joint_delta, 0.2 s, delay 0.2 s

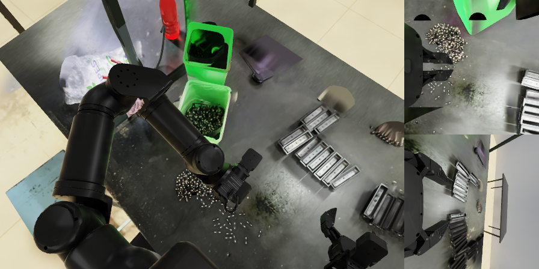R joints 3 -14 -10 -145 -32 82 -12, 483 -247 151, 81 9 -58, 12 -99 2, 108. L joints 85 140 62 -127 162 -3 68, 314 65 52, 0 0 -100, 2 -100 0, 16. Camera 145 39 991, 27 24 -93, 67 -74 0

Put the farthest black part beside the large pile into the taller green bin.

L511500504509491505499499
